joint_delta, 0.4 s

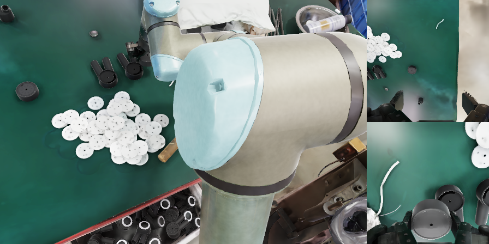R joints 87 -61 102 -151 -89 -3, 693 -158 82, 35 1 -94, -2 100 0, 58. L joints 72 -128 111 -103 -82 -16, 372 322 447, 51 0 -86, -2 100 -1, 87. Camera 82 7 781, 44 -26 -86, -28 -95 14

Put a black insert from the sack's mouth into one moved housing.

R538523487489487536487
